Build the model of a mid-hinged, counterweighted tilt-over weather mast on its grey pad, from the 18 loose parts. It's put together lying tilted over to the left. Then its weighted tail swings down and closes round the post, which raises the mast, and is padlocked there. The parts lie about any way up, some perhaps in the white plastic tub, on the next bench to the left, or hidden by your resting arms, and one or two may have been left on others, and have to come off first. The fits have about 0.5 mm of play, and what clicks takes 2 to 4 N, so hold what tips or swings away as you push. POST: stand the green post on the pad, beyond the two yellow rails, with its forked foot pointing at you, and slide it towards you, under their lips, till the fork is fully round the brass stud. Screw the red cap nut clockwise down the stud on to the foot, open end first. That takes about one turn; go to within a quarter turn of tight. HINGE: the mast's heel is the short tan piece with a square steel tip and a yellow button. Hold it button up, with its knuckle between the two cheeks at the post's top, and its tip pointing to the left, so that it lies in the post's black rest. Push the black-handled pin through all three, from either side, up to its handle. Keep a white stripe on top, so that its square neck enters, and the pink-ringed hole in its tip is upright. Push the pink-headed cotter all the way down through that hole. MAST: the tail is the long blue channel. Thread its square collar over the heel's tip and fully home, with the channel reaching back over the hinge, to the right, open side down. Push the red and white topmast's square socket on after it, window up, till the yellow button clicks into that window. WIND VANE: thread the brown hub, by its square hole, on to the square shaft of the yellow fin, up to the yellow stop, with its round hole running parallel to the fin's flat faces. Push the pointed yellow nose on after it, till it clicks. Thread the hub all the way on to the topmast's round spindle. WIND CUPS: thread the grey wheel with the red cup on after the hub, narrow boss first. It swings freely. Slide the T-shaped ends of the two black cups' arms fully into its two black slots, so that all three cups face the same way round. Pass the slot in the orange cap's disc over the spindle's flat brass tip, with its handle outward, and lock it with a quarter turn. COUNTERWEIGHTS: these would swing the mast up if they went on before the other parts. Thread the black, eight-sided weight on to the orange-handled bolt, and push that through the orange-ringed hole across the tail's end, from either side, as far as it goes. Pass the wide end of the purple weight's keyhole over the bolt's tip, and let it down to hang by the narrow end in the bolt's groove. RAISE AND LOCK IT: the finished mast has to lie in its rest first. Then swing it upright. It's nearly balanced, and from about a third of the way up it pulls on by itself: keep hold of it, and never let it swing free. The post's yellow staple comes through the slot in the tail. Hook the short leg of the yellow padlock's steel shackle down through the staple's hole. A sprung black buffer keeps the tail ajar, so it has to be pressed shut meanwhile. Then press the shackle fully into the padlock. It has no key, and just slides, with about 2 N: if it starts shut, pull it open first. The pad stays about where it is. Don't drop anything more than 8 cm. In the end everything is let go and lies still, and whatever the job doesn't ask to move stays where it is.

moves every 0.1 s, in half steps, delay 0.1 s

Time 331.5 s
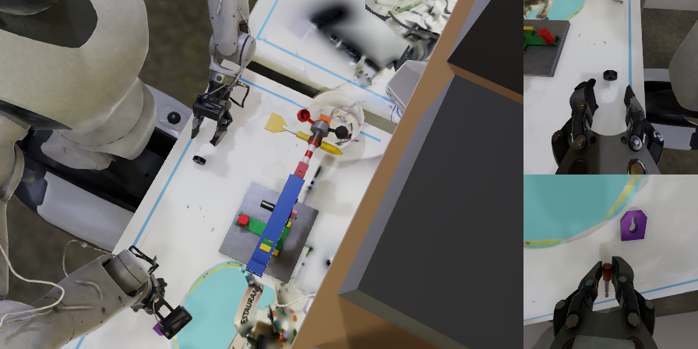C573 R438800261511599489426501432015e410666241 L463788360468549419407500536048e475706470

R499502503500498500485
hold
hold
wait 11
L495512482
L492522466503500501500
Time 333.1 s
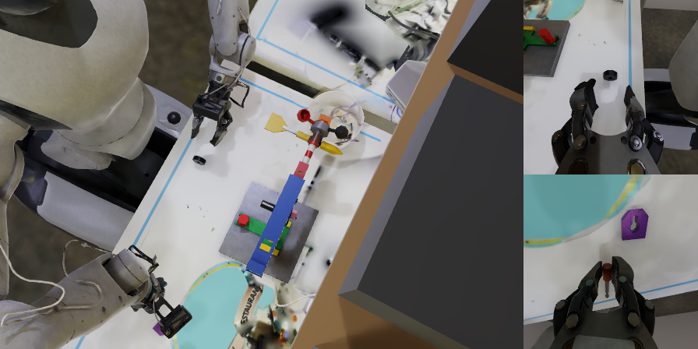C573 R438800262511599489427501432015e410666241 L463789359469549419407500536048e475706470

L493514472
L495510478
L494516479
L494512479500502500500
L496510484
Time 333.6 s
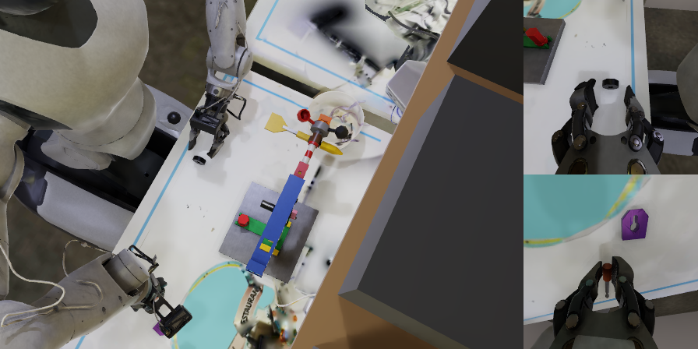C573 R438800262511599489427501432015e410666241 L461793353468550419407499536048e474712465

L497510486
L496510488
L498508487
L501504493
L499504494
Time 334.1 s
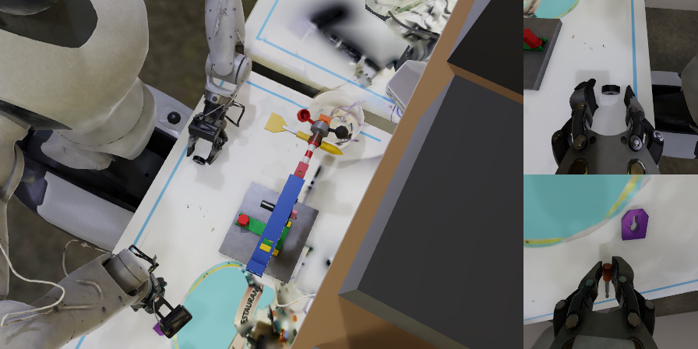C573 R438800262511599489427501432015e410666241 L460795349467550419407499537048e474716463

L498506492
L498506492
L500504496499500498460
L502502499499500498460
L502500499500500500464
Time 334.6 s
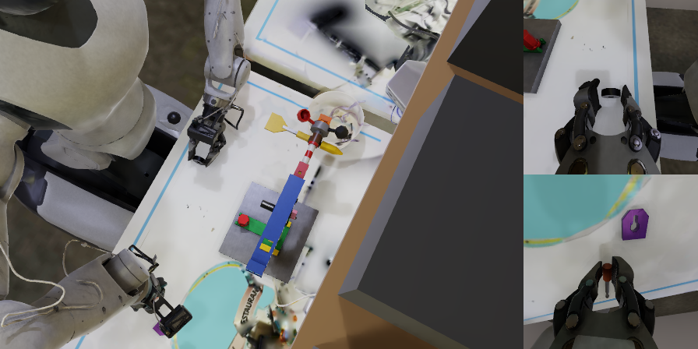C573 R438800262511599489427501432015e410666241 L459796348468549419407500537036e474717462

L502500499500500500466
L502500499500500500466
L503500501500500500466
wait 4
R501470502503502501490 L502472499
R503440505504504500490 L504442498502500499490
R517440516508512498490 L521430489506502490490
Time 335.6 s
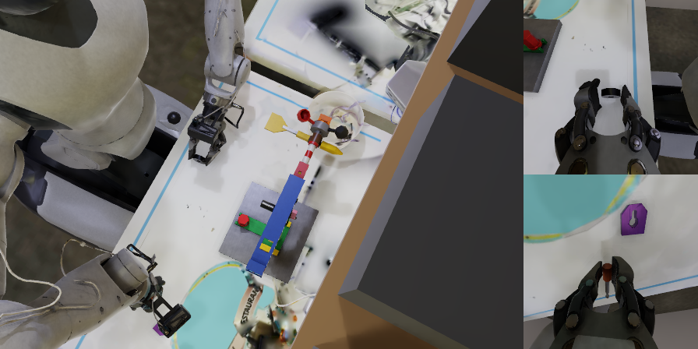C573 R437797263510599490426501432015e409664241 L459793348468550420407499537035e474715462

R522456527514520502490 L538436483512504485490
R523466529514518502490 L542442481511504486490
R527472527513518500490 L546444479510506484490
R525476532516520501490 L548448480515506481490
R524478530516518501490 L551446476513504482490
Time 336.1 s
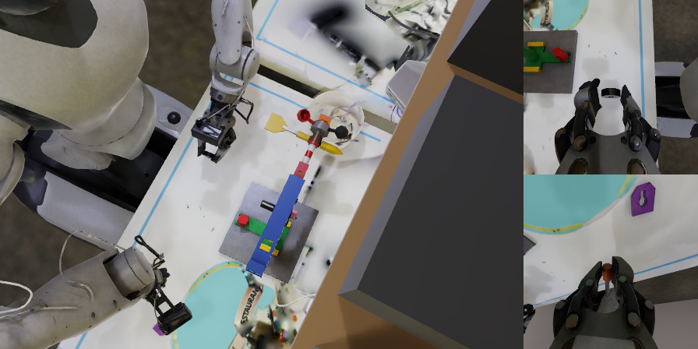C573 R441787270506600502417506445015e404658241 L469780346472564429409505540035e480710463

R527476531516522501490 L543440474515506481490
R529474535519526502490 L538438474518506478490e527510464
R523480524513518500490 L525448474510506484490e518512469
R524478526516518501490 L511446477513506482490
R527472540521526503490 L507442478522506478490
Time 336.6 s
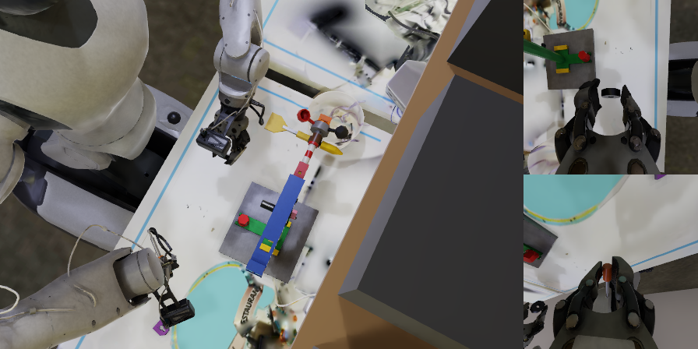C573 R445782279505598517408511463015e401658240 L479768342481579442412513546035e487711455

R533470544523530502490 L488426468520510474490
R532470545524528503490 L478432473520510474490
R529472544522528504490 L458434474520510477490
R530474541521526503490 L451440478521508476490
R519484524514516502490 L461460481512508485490e559446417
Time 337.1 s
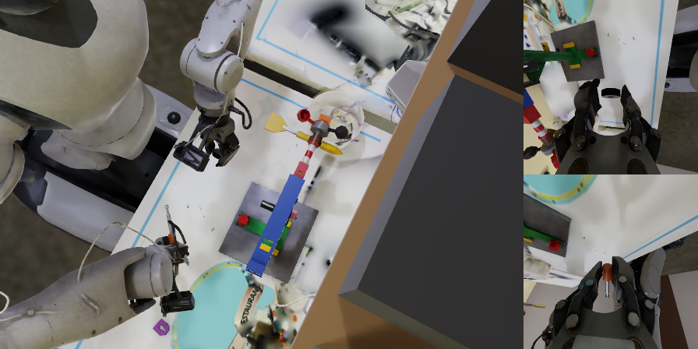C573 R452775291507593536401512490015e400660240 L475753337498593462418520553035e497711435

R520482526514518502490 L474468488508510485490
R527474540520526503490 L471470492512506485490
R530470545524528503490 L478476493508506489490e545402434
R526474543522526504490 L498490496503504492490e525434474
R517484525514518502490 L505500502
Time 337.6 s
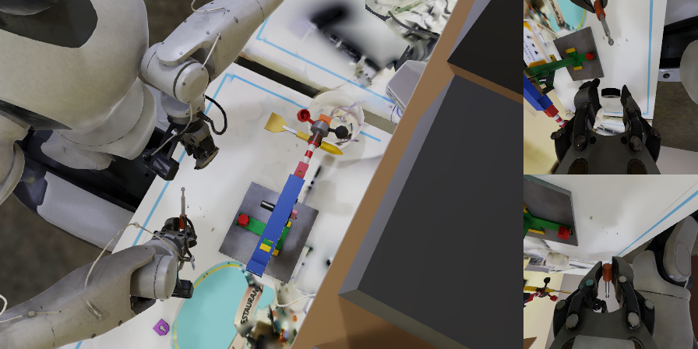C573 R458769302513585551401508513015e400661239 L467746334505595470422523559035e509693416

R514486520510512502490
R514484524513514503490 Le509464495
R514486522510512502490 Le512452494
R509488518509510500490 L507498501
R506490512506508499490
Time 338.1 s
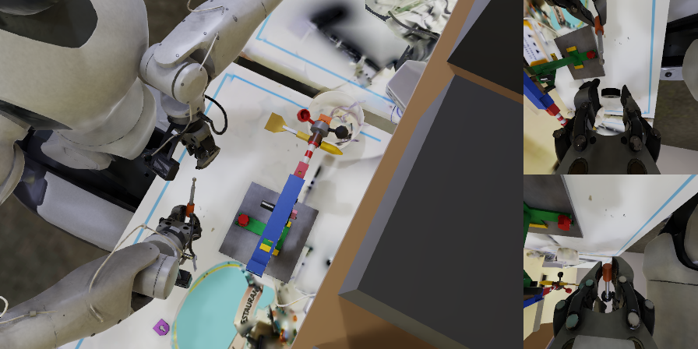C573 R461766307518580557404503526015e400663239 L468746335507595471423524559035e512685415

R505492511504506500490 Le508452494
R508492512505506502490 Le511438490
R508492512505506502490 L505500502
R509492509504506500490 L500500500
R509492509504506500490 Le504454491
